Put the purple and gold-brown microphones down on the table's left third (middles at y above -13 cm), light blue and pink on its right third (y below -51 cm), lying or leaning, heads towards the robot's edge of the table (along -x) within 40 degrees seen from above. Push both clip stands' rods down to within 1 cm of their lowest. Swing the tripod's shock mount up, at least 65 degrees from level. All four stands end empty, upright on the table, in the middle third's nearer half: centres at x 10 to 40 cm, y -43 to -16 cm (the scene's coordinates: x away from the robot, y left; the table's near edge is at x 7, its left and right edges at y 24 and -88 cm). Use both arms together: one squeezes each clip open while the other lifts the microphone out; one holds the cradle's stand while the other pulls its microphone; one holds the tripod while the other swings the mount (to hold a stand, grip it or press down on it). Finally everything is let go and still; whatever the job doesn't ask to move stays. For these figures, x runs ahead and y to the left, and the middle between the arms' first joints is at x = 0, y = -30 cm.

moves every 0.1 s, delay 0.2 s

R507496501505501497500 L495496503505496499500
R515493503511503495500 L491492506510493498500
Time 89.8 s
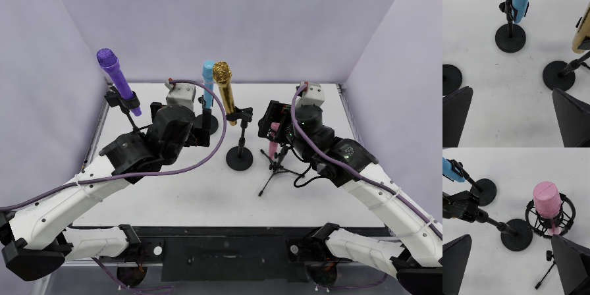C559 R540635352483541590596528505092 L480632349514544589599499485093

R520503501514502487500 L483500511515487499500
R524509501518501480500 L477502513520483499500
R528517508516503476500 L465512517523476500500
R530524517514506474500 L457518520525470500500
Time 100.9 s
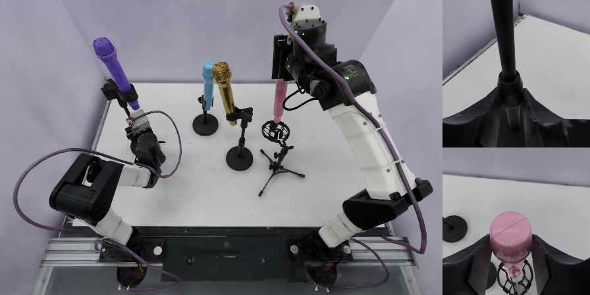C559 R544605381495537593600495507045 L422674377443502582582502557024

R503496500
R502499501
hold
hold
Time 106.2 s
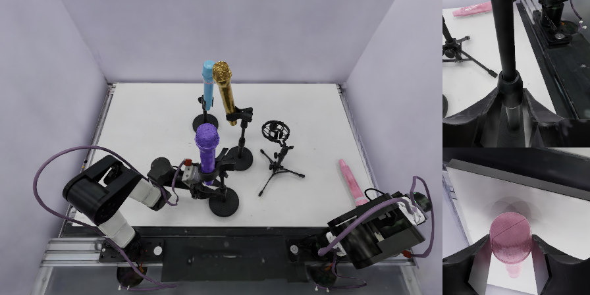C559 R628707308518597515403520487045 L505678317599499484484501401024

R497502498 L499508500498500502490
R497502499 L500504501
R497502499 L500503500
R497502499 L500502500
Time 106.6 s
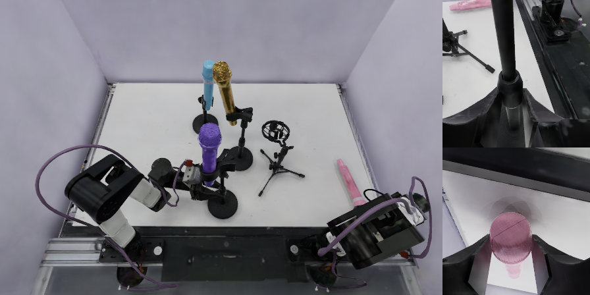C559 R626708308516598515402518487045 L504681316599500484484498401024

R497502499 L500502500
R498502499 L500502500
R498502499 L500502500
R498502499
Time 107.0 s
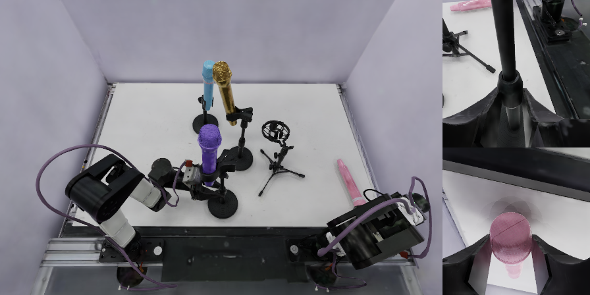C559 R626708308516598515403518487045 L504681317599500484484499401024

R498502499
R498502499
R498502498
R498502498
R498502499499500501515 L500502500498500501529
R498502499499500501515 L500502500498500501529
R498502499499500501514 L500502500498500501527
R505497501
R513493504502501495500
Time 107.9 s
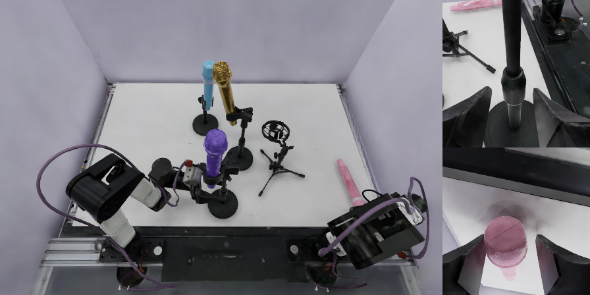C559 R623709307512598513402514486058 L505681317599500484484499401051

R514493504502501495500
R513493504502501495500
R509483501501501496500 L490496496502502499508
R503474498501500498500 L480493493504504498508
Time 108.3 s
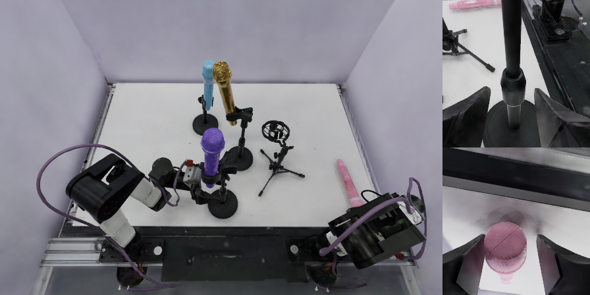C559 R622710307510599513402512486058 L504681317599501484484498401052

R497458495501500499510 L464493494505505498523
R487449492500499502510 L452493492505506498518
R477441496503492504511 L451489498499504500518
R470438501505485504505 L454487504493502501506
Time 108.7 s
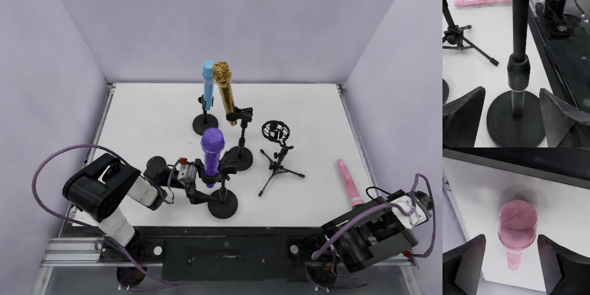C559 R626701308516598515403518487064 L498681319599500486486498401070

R458443512510469502506 L473473507491498502506
R448449521514456499500 L489461509491494502500
R443458524517448496505 L494445496495498501505
R443463525520445493500 L490442483496501501500
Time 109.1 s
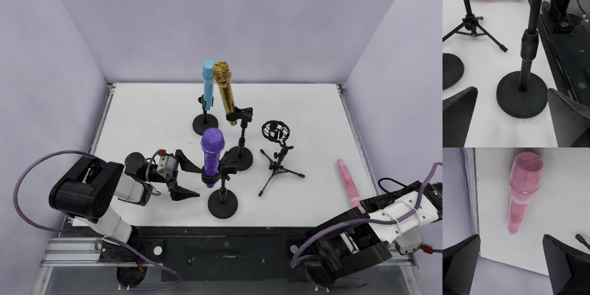C559 R622682309519596522406524475073 L485677324600500491491493401082

R446465524522445491500 L485450477492500502505
R447465524524446490500 L482453475488499502500
R448464523526446488500 L485451482488492503505
R448464521527446488500 L488449487488487503500
